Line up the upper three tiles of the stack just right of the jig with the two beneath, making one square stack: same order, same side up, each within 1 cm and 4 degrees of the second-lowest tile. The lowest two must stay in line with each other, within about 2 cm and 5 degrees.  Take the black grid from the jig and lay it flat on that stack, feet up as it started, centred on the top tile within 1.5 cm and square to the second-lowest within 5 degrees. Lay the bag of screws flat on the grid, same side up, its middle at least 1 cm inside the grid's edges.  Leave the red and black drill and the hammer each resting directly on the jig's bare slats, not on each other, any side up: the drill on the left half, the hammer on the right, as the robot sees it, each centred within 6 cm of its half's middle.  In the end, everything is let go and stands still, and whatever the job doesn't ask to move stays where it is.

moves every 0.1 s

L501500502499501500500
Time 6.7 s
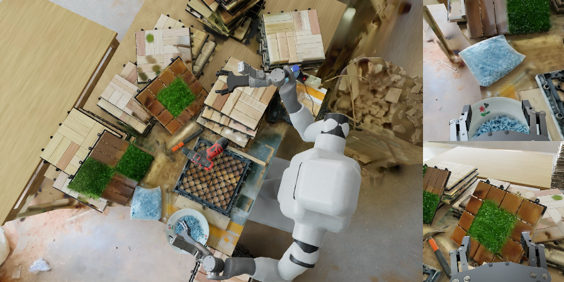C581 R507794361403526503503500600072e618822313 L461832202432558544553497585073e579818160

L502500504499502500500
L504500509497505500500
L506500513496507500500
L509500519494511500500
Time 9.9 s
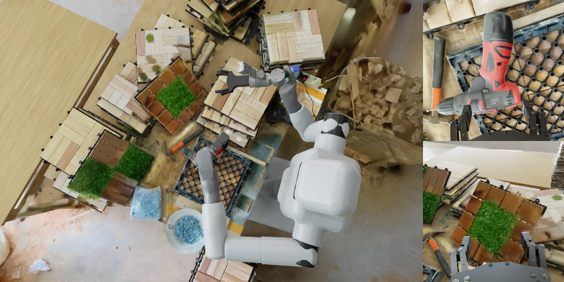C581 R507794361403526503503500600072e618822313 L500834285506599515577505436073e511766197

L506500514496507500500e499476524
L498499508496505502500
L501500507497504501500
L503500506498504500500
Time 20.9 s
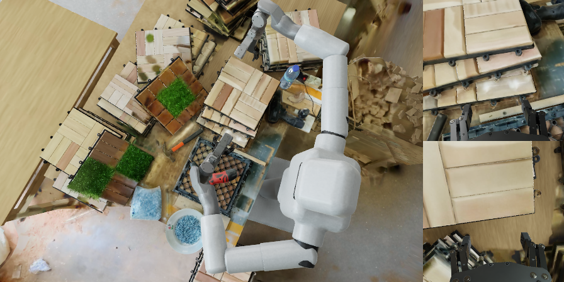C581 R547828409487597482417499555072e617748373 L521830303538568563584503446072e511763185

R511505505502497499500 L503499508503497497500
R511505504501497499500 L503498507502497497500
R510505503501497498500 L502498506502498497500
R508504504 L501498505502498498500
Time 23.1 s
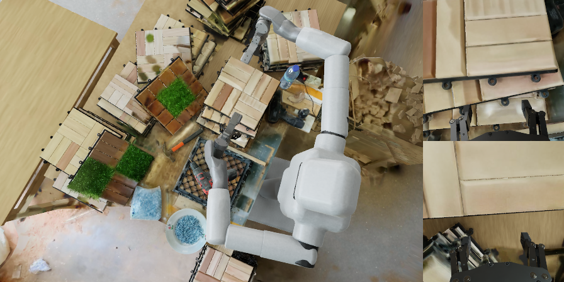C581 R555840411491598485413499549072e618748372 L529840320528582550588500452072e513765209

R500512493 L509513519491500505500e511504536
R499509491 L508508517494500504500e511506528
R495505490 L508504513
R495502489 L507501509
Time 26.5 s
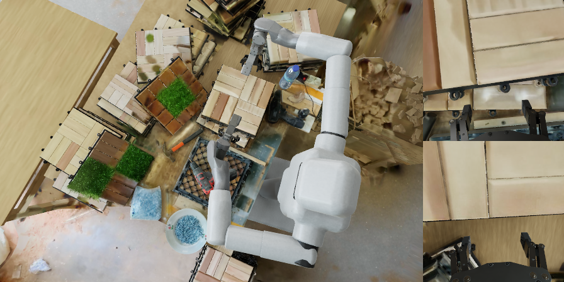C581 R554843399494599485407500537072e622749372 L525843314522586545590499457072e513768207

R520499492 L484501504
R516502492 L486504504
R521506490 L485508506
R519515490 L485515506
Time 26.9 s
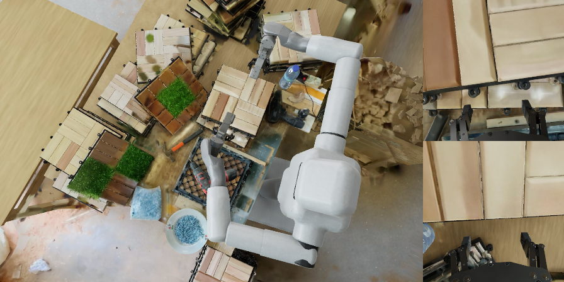C581 R563845395493599484407499537072e632750371 L519845317522586546591500458072e514768211

R511521492499502500500 L490522506
R508523492500503499500 L497525505e507518509
R505522492 L501523506e508518509
R501515489 L505515509
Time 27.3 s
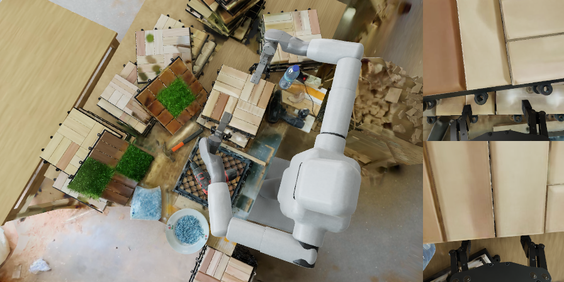C581 R564853393492599485408499540072e633751370 L517853319521587545591500458072e516772214

R498509487 L505508511
R495504485499502500500 L502504508
R495502484 L499502504
R495501482499503500500 L494502499500502500500
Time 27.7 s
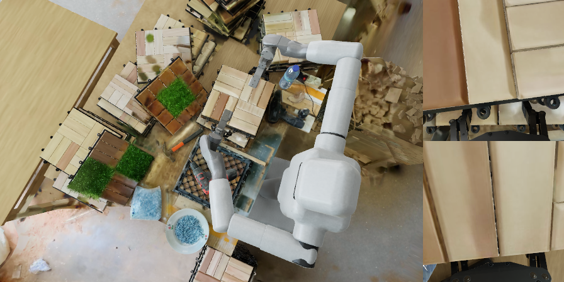C581 R564855389493599486409499542072e632751370 L518855323521587545591500458072e517774218

R494500477498503500500 L492501496500504500500
R493499478498502501500 L493500495500503500500
R493498485 L497499498
R493498486498501502500 L498499497500502500500
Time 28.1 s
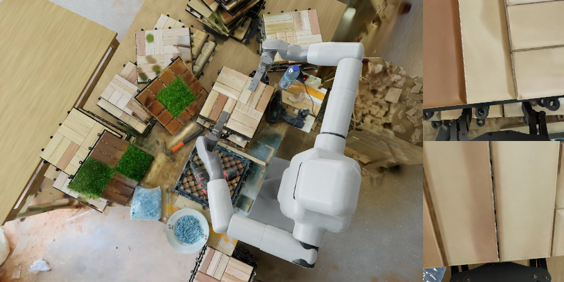C581 R564856385493599487411500547072e634751370 L515855321523587545589500455072e517773218

R492497485 L497499497
R492497484498501501500 L496500496500502500500
R492497485 L497500497500503500500
R492497486498501502500 L497500497e501504499
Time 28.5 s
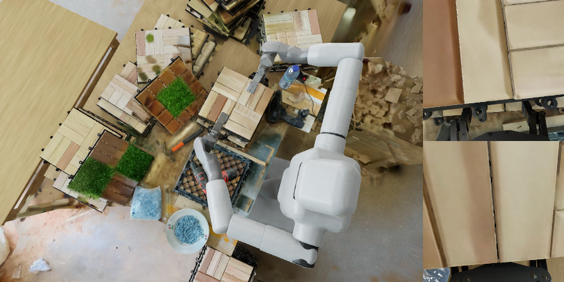C581 R563856382494599487413501549072e634751370 L513855320524587544588500452072e517772217

R492497487498501502500 L497499497e501505498
R492497488 L498499498500501499500
R493497488 L499499499
R494498491
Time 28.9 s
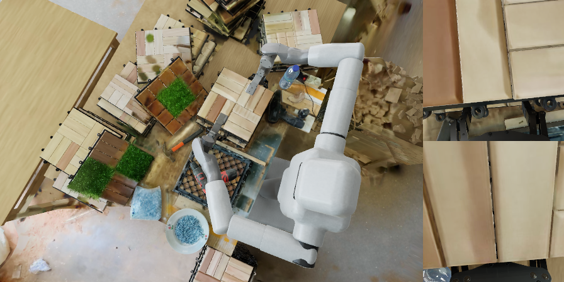C581 R562856380493599487413500550072e635751370 L511855318524587543587500451072e517773217

R494498493 L502500501
R494498493 L502500501
R494498493 L502499501
R494498493 L502499501
R494498493 L502499501
R494498493 L502499501
R494498493 L502500501
R494498493
R494498493
R494498491 L501499500
R493498490 L501499498
R492498488 L500500496
R491497486 L499500494
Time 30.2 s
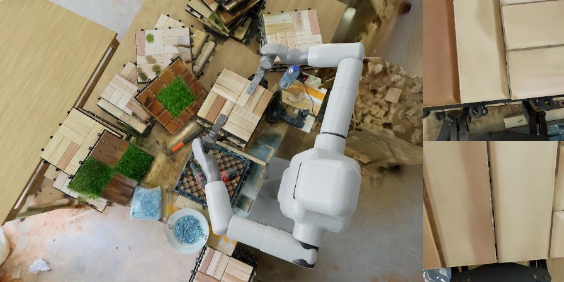C581 R562856380493599487414500550072e634751370 L511855318524587543587500451072e517773216

R492497487 L499500495
R492497486498499502500 L498500495
R491498485 L498500494
R491498486498498501500 L498500494
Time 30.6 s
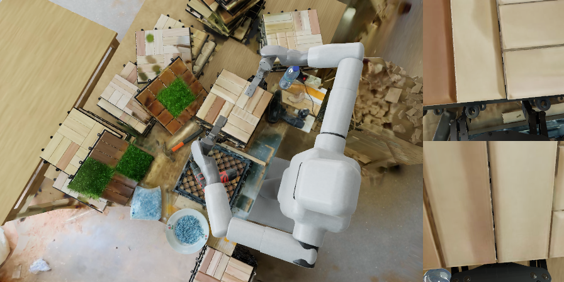C581 R561856378492599487414500551072e634751370 L511855315524587543587500450072e516773214

R493497488498498501500 L499500496
R494497488498498501500 L499500497
R494498489498498501500 L499500498e500505496
R494498489498498501500 Le500505497
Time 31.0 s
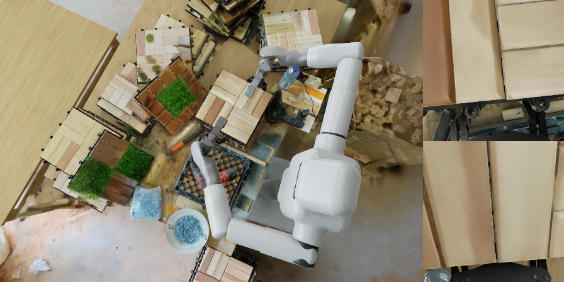C581 R560856377492599487414500551072e634751370 L510855315524587543587501450072e516773213

R495498490498498501500
R495498490498499501500
R495498490498499501500
R495498490497498501500
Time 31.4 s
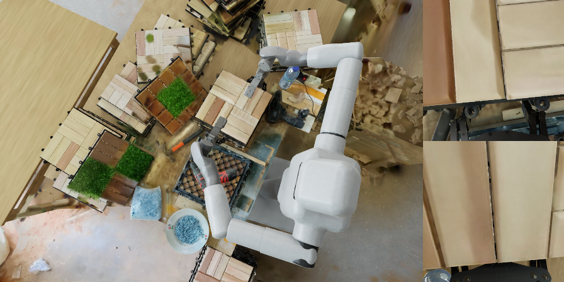C581 R560856377492599487414500551072e634751370 L510855315524587543587500450072e516774213

R495498490497498501500
R495498490498498501500
R495498490
R495498490
R495498490498498501500 L501500499
R496498490498498501500 L502500498500499500500
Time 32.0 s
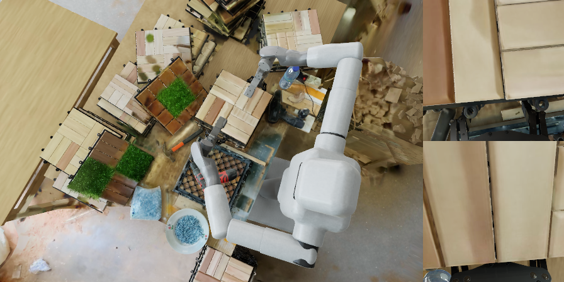C581 R560856377492599487414500551072e634751370 L510855314525587543587500450072e516774212

R496498489498497501500 L502500497
R496498489498497501500 L503500497500498499500
R496498489498497501500 L502500498
R496498489498497501500 L502500498
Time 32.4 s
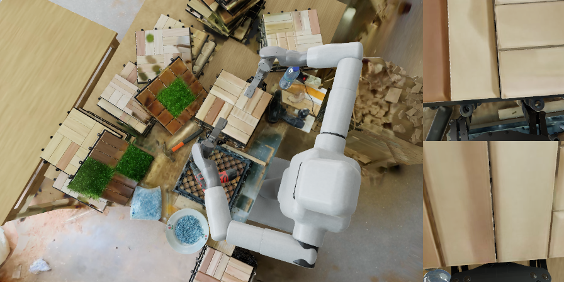C581 R560856377492599487413500550072e634751370 L511855313524587544588499452072e515774211

R496498489498497501500
R496498490498497501500
R496498490497498501500
R496498490497498501500
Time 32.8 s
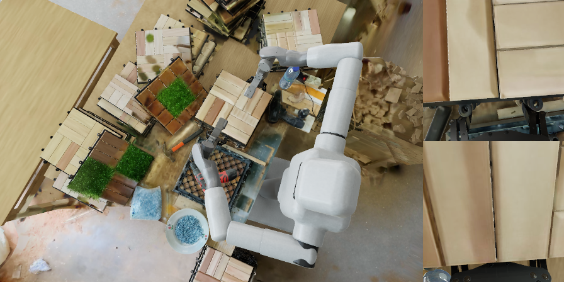C581 R560856376492599487413500549072e634751370 L512855313524587544588499452072e515774210

R496498490498498501500
R496498490498498501500
R496498490498498501500
R496498490498498501500
R497498491498498501500 L500498500500501501500
R498498493 L500496499500502500500
R500498498498500501500 L499486498500503500500
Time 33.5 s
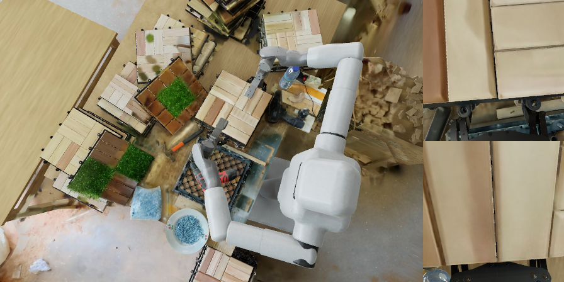C581 R560856376492599487413499549072e634751370 L512854313525587543587499451072e515773210

R503498503 L497477497500503500500
R505494508498502500500 L495468496500502501500
R506490512499503500500 L494465494500502502500
R503492509 L495475495
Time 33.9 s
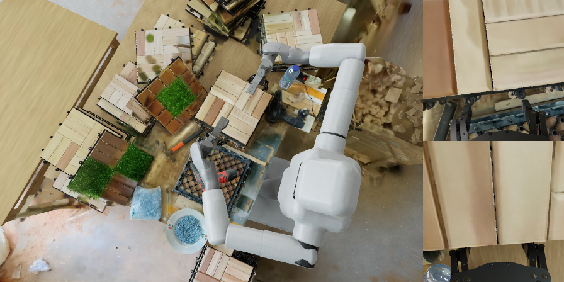C581 R562854378492598484414501551072e636752369 L512843311527587542585499448072e513768208

R501482507 L494481489499503502500
R502470506 L496482482497505503500
R498463505 L494487477497508505500e496489486
R497462503 L496496473496510506500e497491486
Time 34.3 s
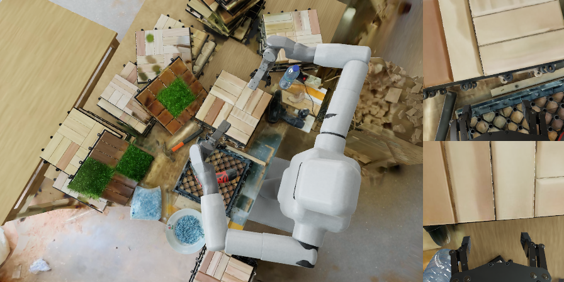C581 R564842381492598484414501551072e641753368 L511836304526589537580502440072e511762203

R497471501 L497499479497507504500
R492475496 L497499476497508505500
R489473491e498493501 L497501469495511506500
R481478483e492492504 L497501466494513507500
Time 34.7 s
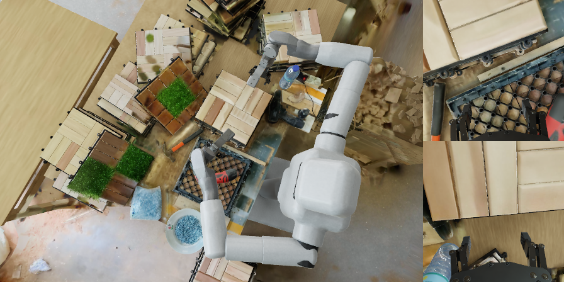C581 R560831379490598485414500551072e642752367 L511836295525592530572503430072e510759198

R479490476 L496501467495512507500
R486496483 L496500478497507504500
R484496483499499501500 L497501479497507504500
R478495478 L497501473496510506500e500480490
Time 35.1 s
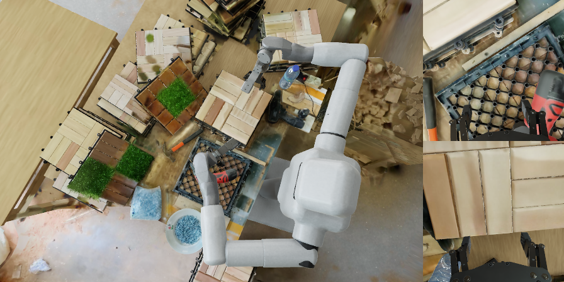C581 R553828370491598484414500551072e637751369 L511837283522595520559504419072e510754193

R482495481 L497500478496508504500e500479493
R482495482500498501500 L495500477496508505500
R477494478 L496501472496510506500
R481495481 L497500477497507504500
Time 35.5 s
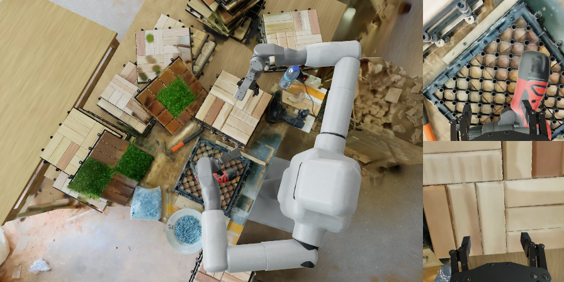C581 R545827363490598484414500550072e631750371 L511837275518597514549504413072e510748190

R482496482499499500500 L498500479497507504500
R481496481 L497501477496508505500e503480494
R482495482500499501500 L497500478496507504500e503478496
R490497490 L495499486497504503500
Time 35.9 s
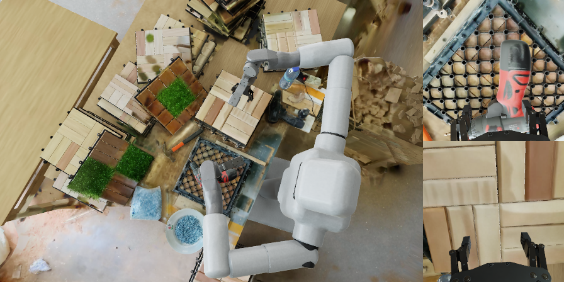C581 R538825355490598483413500549072e624749372 L511837267514599508539502408072e511742187

R492498492 L496500489498504503500
R491498491 L497500488498504503500
R491497491499499500500 L498500488498504502500
R492498492 L497500490499503502500e503486499
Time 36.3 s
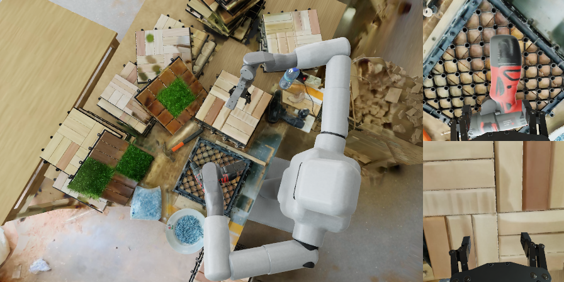C581 R535824351490598482412500548072e620748372 L511838263512599505534501406072e512739186

R493498495 L497500491499502502500e503484501
R495499495 L496499492498502503500
R497499497 L498500495
R497499497 L498500496499502501500
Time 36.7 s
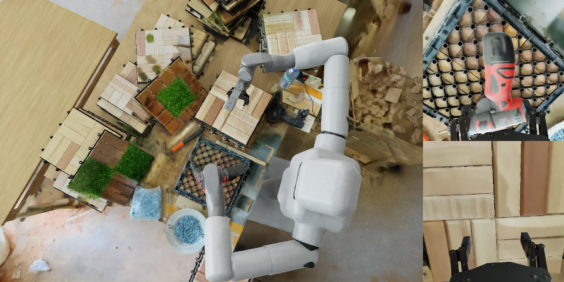C581 R533824350490598482412500548072e618748372 L511838260510599504532500405072e512736186

R496499496 L497500495
R495499495 L497500494499502502500e503489501
R497499497 L497500494e503488503
L497499496
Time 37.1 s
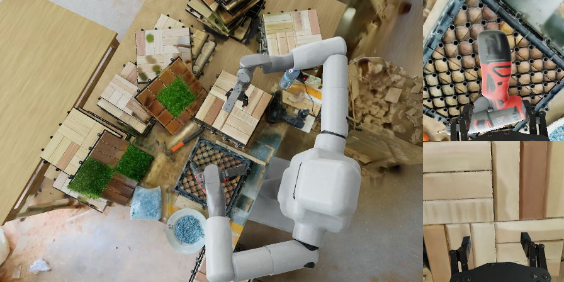C581 R532824348490598482412500548072e616748372 L510838259509600503529500404072e513733186

L497499498
L498500500
hold
L498500499
L498499499
L498500499
L497500499
L497500499
L498500499
L497500499
L497500499
L497500499
L497500499
L497500499
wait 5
L500503500
L500506500
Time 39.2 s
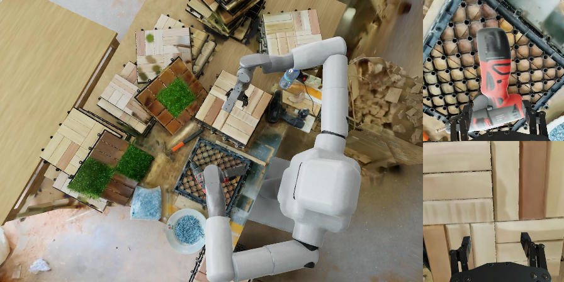C581 R532824348490598482412500548072e616748372 L510838258508600502529500404072e513733187

L500516500
L500523499
L502527498
L502526499
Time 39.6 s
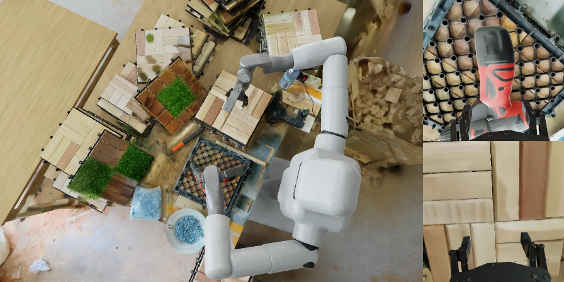C581 R532824348490598482412500548072e616748372 L509846258508600503529500404072e512737188

L502522499
L501513499
L501510500
L501511501
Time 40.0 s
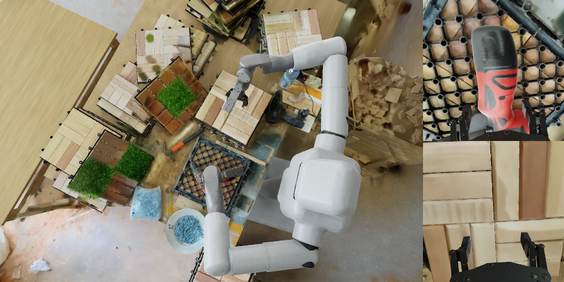C581 R532824348490598482412500548072e616748372 L509852258508600502529500404072e511741190

L501511500
L501509500e498512499
L501508500e498512498
L502506501
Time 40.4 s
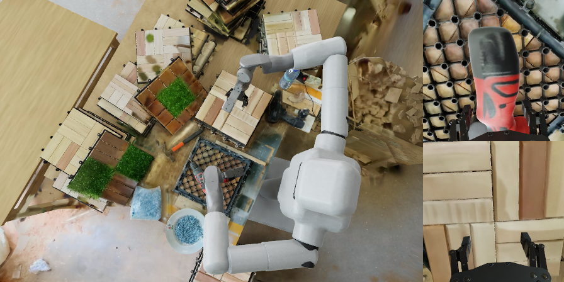C581 R532824348490598482412500548072e616748372 L510856258508600502528500404072e511744190

L500506500
L500506501
L500506500
L501504500500500500460
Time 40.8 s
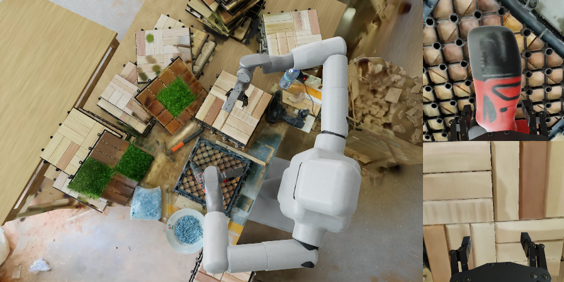C581 R532824348490598482412500548072e616748372 L509858258508600502529500404067e510745190

L501501500500500500460
L501500501500500500460
L501501500500500500460
L501501500500500500460
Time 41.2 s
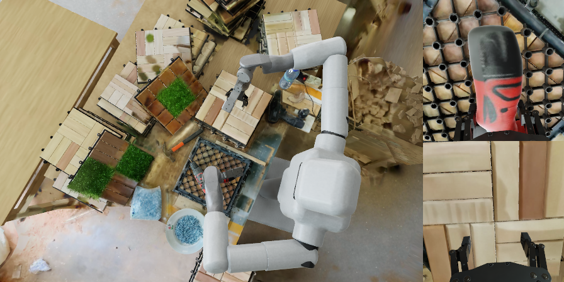C581 R532824348490598482412500548072e616748372 L509858258508600502529500404057e510746190

L501500500500500500460
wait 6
L501497500
L501494500
R500500500500500500487 L500485501
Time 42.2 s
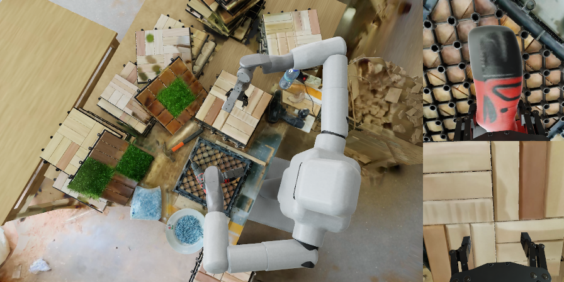C581 R532824348490598482412500548072e616748372 L510858257509600502529499404057e510745190

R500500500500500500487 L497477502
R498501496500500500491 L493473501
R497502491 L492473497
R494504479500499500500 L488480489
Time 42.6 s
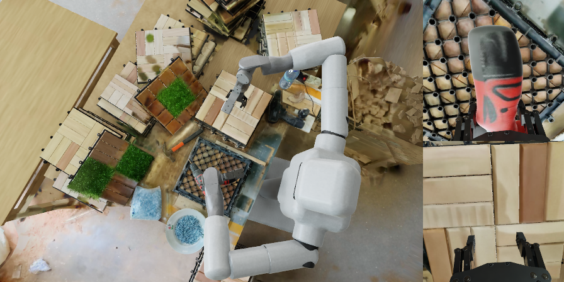C581 R531824347490598482413500549060e615747373 L510850255509600501529498404057e511740187

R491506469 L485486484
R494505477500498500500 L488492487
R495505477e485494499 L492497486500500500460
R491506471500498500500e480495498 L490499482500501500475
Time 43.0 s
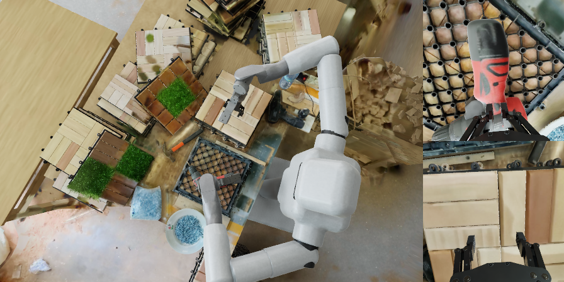C581 R527827335490598481412500548060e609747372 L505846249508600502528500404006e513738180

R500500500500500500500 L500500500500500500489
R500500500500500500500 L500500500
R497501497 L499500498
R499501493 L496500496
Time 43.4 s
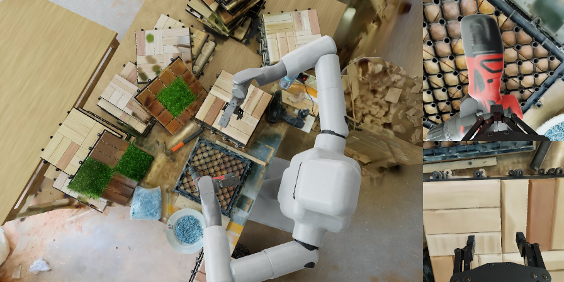C581 R527827333490598482412500547060e607746372 L505846248508600502528500404000e513738179

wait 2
L499499501
L499499501
L501498503500500500520
L502496505500500500520
L503495507500500500535
